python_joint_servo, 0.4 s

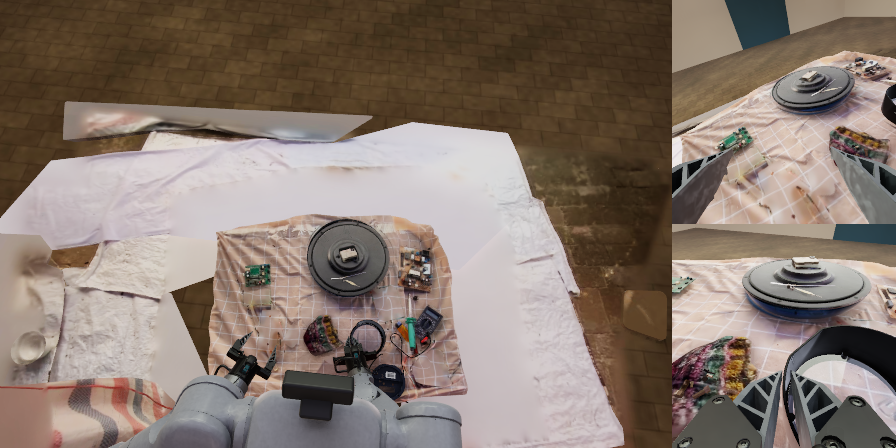R joints -102 -75 43 -59 20 -20 -23, 286 -72 78, 82 19 -55, 24 -97 3, 6. L joints 132 -44 -61 -98 -11 -21 24, 224 204 211, 86 -26 -45, -38 -90 -20, 83. Camera 15 -16 1557, 43 2 -90, 9 -100 2
right.servo_j([-1.775, -1.309, 0.750, -1.023, 0.344, -0.351, -0.402])
right.gripper.move(0.006)
left.servo_j([2.307, -0.773, -1.057, -1.707, -0.193, -0.366, 0.414])
left.gripper.move(0.083)

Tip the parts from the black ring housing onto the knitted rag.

right.servo_j([-1.685, -1.425, 0.762, -0.735, 0.370, -0.494, -0.334])
right.gripper.move(0.000)
left.servo_j([2.308, -0.772, -1.057, -1.708, -0.192, -0.366, 0.415])
